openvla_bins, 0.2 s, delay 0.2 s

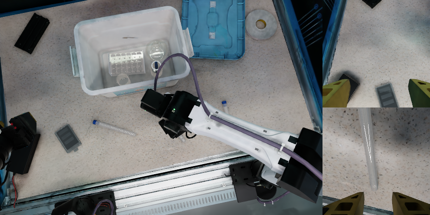R 56 60 682, 5 23 97, 82 -56 9, 26. L -380 36 529, -22 -51 83, 94 -33 5, 60. Camera 761, 0 -15 -99

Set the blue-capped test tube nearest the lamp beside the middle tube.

124 126 128 127 127 126 73 128 128 128 128 128 128 164
